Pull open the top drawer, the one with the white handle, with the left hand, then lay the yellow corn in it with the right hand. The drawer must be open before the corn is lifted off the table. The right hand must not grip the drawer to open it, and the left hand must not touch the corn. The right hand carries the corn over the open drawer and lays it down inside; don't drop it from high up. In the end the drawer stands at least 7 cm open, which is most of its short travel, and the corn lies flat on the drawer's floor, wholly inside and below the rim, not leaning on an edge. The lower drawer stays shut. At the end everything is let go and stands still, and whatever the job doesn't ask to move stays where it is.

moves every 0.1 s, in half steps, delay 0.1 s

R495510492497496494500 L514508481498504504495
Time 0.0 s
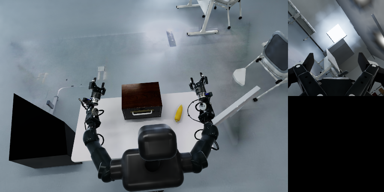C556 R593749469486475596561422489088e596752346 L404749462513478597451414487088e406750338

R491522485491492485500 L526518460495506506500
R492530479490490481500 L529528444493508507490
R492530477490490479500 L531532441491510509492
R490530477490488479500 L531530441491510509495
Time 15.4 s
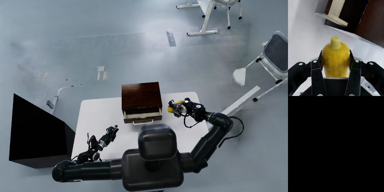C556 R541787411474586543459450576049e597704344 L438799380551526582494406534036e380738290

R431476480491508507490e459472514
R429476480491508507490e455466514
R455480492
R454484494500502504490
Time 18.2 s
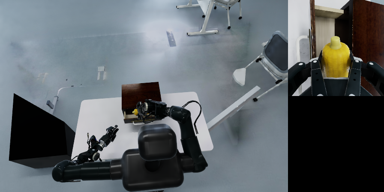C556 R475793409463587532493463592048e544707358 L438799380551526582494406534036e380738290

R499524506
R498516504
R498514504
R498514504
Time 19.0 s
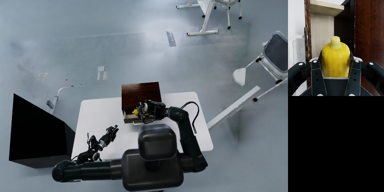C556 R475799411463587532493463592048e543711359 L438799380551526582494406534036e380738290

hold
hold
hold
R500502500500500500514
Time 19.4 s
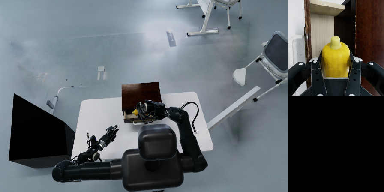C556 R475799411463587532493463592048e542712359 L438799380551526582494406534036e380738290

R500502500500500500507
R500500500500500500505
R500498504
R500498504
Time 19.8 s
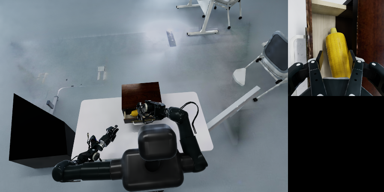C556 R475799410463587532493463593054e542712359 L438799380551526582494406534036e380738290

R500498504
R500498504
hold
R503476494
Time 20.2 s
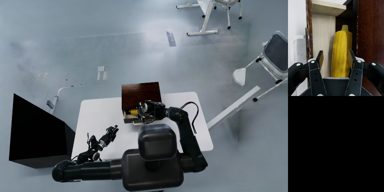C556 R475799410463587532493463593054e543711359 L438799380551526582494406534036e380738290

R503454486
R518436475500500502507
R531430469500498504507
R554448479499498506509
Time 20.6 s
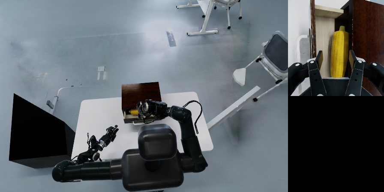C556 R477790407462587533493462592058e547705357 L438799380551526582494406534036e380738290

R567470488497498508506
R573484492497498506500
R573484492497498508505
R573486490497498508500
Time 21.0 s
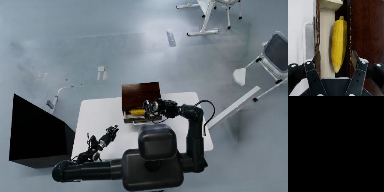C556 R489784405458585532493462592066e561698355 L438799380551526582494406534036e380738290

R573488490497498508500
R567486490497498508505
R563488489497498508500
R553490491497498506500
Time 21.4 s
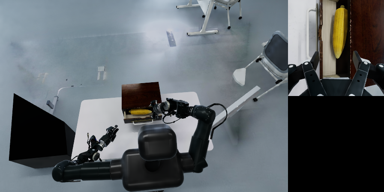C556 R504781404452582531493461592072e576696351 L438799380551526582494406534036e380738290

R541492492498498504500
R527494492
R523496492498500504500
R519498492
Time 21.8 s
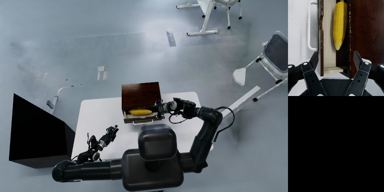C556 R511780404450581530493461592073e582696348 L438799380551526582494406534036e380738290

R519498492
R515498491496498502500
R515498491
R514498495498498502500
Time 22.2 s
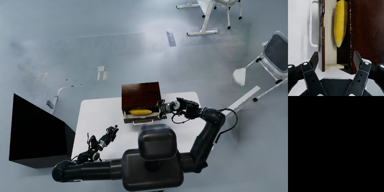C556 R514779403449581529494462592073e585696347 L438799380551526582494406534036e380738290

R515500493
R509500493
R503502492
R499502492
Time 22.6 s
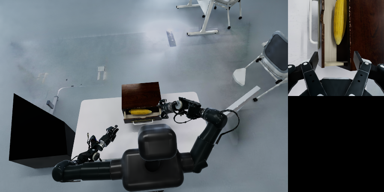C556 R516779404448580529494462592073e587696346 L438799380551526582494406534036e380738290

R499502492
R499502492
R499502492
R501500494
hold
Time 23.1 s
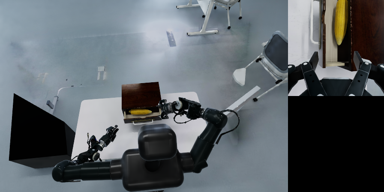C556 R516779403448580528493463593073e587696346 L438799380551526582494406534036e380738290

hold
hold
hold
hold
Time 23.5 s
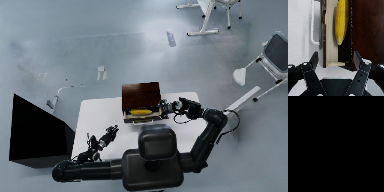C556 R516779402448580528493463593073e587696346 L438799380551526582494406534036e380738290

hold
hold
hold
hold
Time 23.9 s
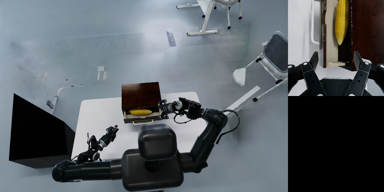C556 R516779402448581528493463593073e587696346 L438799380551526582494406534036e380738290

hold
hold
hold
hold
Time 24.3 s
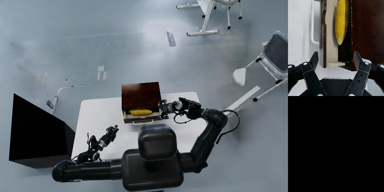C556 R516779402448581528493463593073e587696346 L438799380551526582494406534036e380738290

done
